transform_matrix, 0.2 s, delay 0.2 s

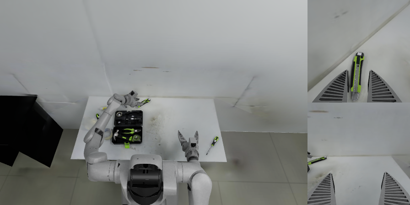R 348 -271 225, 92 -3 -39, -2 -100 2, 119. L 706 98 87, 48 -46 -75, -74 -67 -7, 49. Camera -181 -31 1353, 57 0 -82, 1 -100 1
right matrix: 0.390 -0.022 0.921 0.348 0.008 -1.000 -0.027 -0.271 0.921 0.018 -0.390 0.225; gripper: 0.119
left matrix: 0.472 -0.736 0.485 0.706 -0.581 -0.674 -0.456 0.098 0.663 -0.066 -0.746 0.087; gripper: 0.049

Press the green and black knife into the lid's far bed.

left matrix: 0.427 -0.765 0.482 0.741 -0.636 -0.633 -0.440 0.084 0.642 -0.119 -0.757 0.072; gripper: 0.050
